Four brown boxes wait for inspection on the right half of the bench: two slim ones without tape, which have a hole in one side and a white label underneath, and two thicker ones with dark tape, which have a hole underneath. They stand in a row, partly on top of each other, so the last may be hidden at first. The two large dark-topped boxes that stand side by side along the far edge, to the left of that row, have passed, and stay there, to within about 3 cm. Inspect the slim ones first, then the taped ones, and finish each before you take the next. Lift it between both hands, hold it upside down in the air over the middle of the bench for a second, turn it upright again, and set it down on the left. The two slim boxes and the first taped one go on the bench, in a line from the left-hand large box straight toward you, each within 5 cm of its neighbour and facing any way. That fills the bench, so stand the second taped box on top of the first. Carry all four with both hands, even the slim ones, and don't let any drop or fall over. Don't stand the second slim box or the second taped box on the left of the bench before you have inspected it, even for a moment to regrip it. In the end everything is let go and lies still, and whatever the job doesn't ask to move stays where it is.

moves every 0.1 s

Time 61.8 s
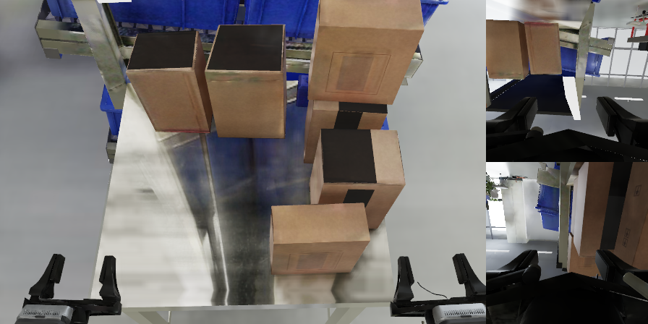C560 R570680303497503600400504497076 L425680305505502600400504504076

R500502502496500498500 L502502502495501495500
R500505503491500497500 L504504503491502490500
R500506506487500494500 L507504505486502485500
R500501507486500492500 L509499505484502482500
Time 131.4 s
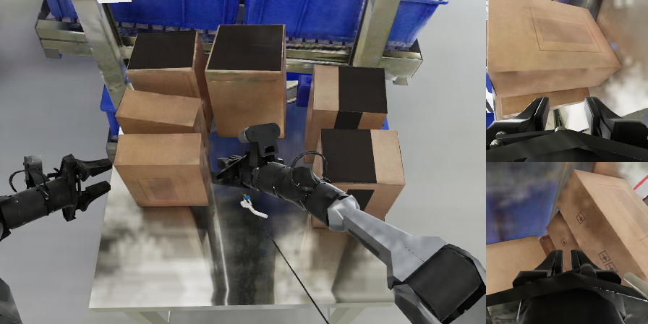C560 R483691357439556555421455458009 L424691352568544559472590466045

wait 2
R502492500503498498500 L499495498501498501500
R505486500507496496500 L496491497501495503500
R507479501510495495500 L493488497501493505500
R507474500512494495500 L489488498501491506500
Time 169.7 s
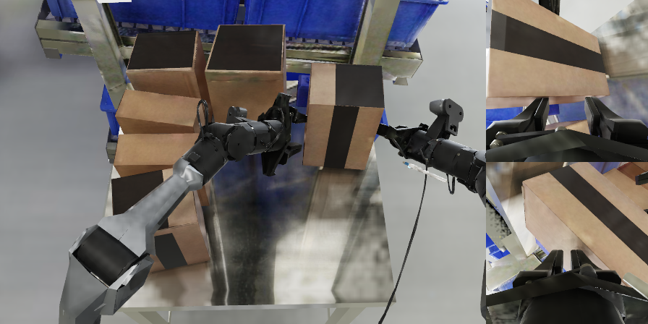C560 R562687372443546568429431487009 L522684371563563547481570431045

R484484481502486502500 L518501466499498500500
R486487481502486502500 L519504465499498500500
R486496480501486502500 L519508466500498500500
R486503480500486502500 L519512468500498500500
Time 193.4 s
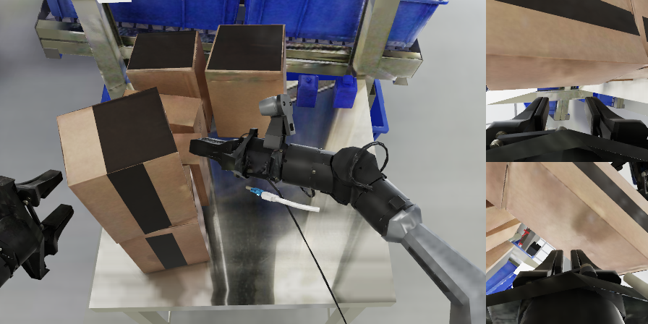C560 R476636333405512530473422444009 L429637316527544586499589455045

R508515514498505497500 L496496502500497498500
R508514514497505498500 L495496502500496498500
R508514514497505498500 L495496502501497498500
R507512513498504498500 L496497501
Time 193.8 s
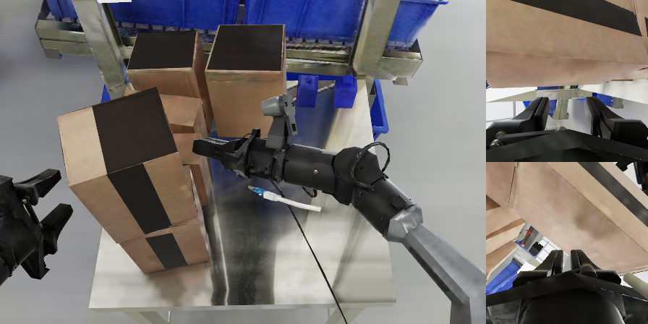C560 R477638334406513531471422445009 L428636316526544586501589454045

R505508510499503499500 L498498501
R502505507
R500505505
R500503503
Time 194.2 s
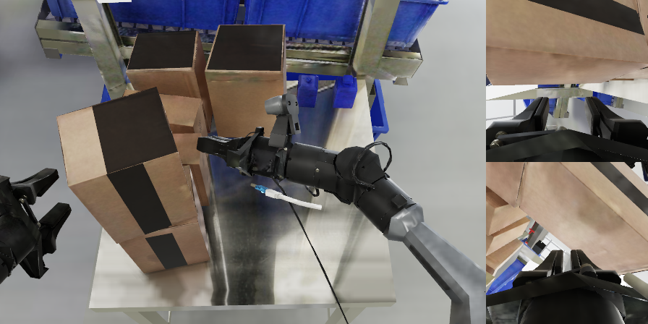C560 R478639336407514533469422446009 L428636316526543586502589455045

R500502501
hold
hold
hold
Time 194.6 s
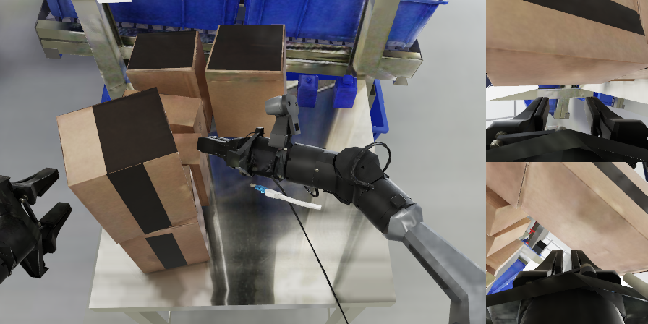C560 R478639336407514533469422446009 L428636316526543586502589455045

hold
R506499501500500500522 L491501500502494502510
R513499502500500499522 L483501501504489503510
R511498500500500499511 L485502500503491502505
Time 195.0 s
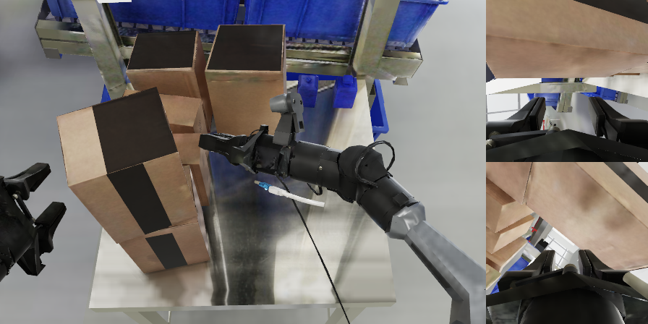C560 R481640338408515535468421447030 L425635317520541589503591458055

R512497498500499500524 L487503499501492501511
R512497496501498500523 L490504498499494501511
R512497496501498500511 L489503497498494502505
R510497496 L490504497498495502500
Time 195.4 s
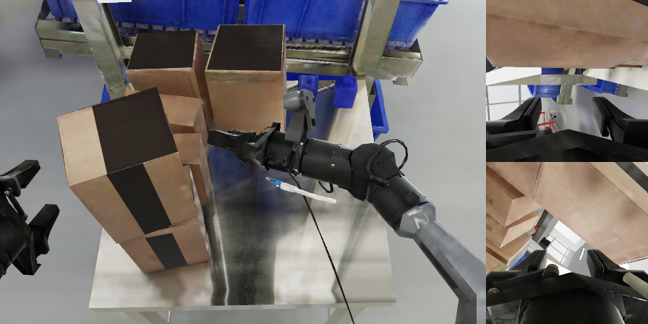C560 R485640340408515536467421448053 L422636318515541590504591458065

R508497495501498500522 L492503497498496502511
R508497495501498500522 L493502497498496501511
R507497496501498500511 L492502497498496501505
R507497496 L492502497498496501500
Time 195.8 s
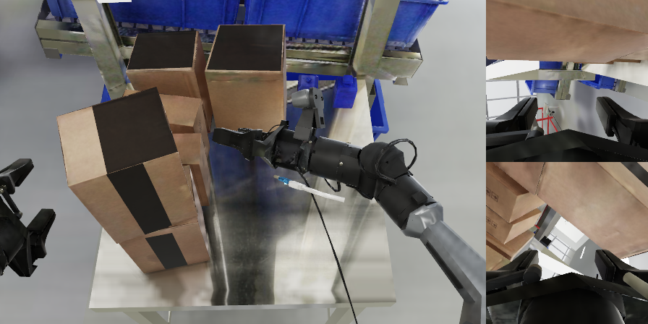C560 R488640341408514537467421449075 L420636317511542590505590457075

R506497495 L494501497498497502500
R503497494501497500500 L496501497498498501500
R500497493501497499500 L497501498
R499498492501497499500 L498502498
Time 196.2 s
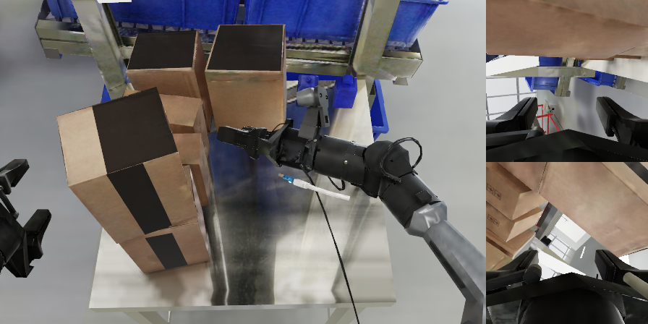C560 R489640341408515537466421449075 L418636317509543590505590457075

R499497493501497500500 L499502498
R499496493 L500502498
R499497494 L500501498
R500498497
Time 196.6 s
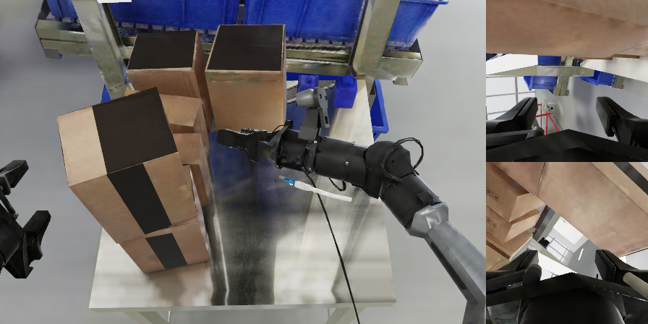C560 R489639340408514535468421447075 L418636317509544589505589456075

hold
hold
hold
hold
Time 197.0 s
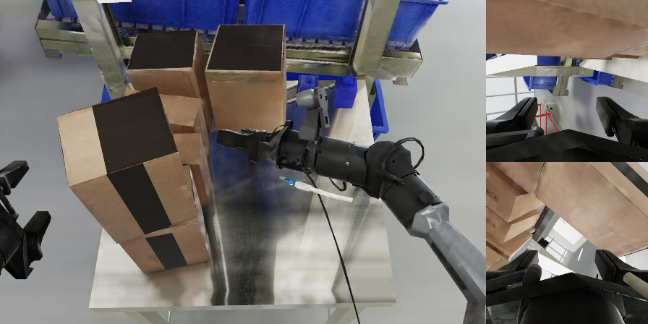C560 R489639339407514535468421447075 L418637317509544589505589455075

hold
hold
hold
hold
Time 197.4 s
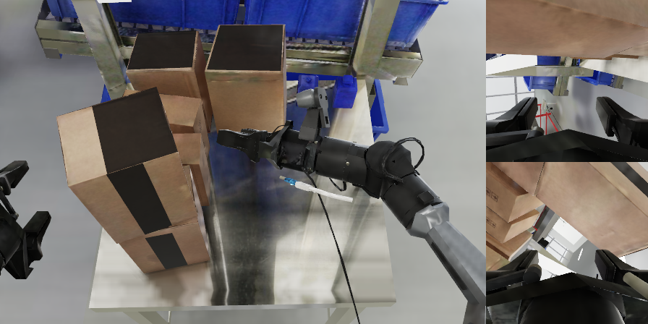C560 R489639339407514535468421447075 L418637317509544589505589455075

hold
hold
hold
hold
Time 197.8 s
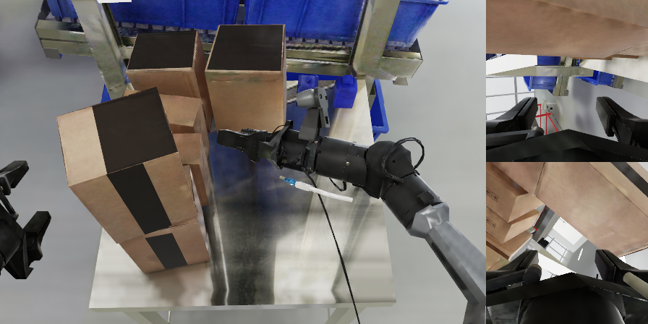C560 R489639339407514535468421447075 L418637317509544589505589455075

hold
hold
hold
hold
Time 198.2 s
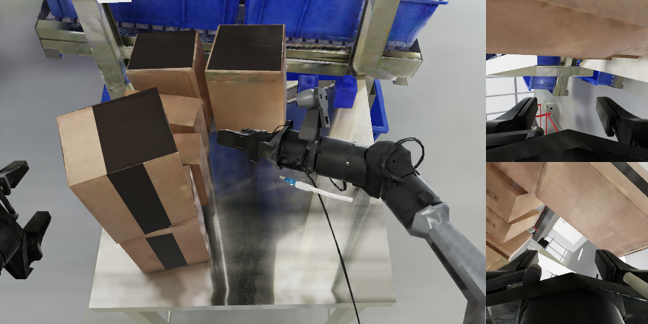C560 R489639339407514535468421447075 L418637317509544589505589455075

done
